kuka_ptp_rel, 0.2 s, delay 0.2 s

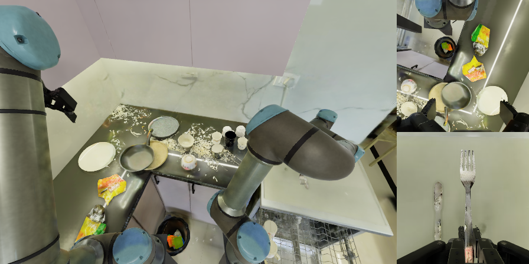R joints 34 -71 103 -115 -96 -39, 390 -595 98, -14 5 -99, 27 96 1, 14. L joints 93 -111 67 -53 -89 0, 250 367 599, 12 4 -99, -7 100 3, 87. Camera -126 -28 935, 68 -1 -74, -3 -100 -2

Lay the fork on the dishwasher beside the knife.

R: PTP_REL {A1 -0.05, A2 1.91, A3 0.83, A4 -2.68, A5 -0.06, A6 0.10}
R: GRIP(0.2)
L: GRIP(87.6)
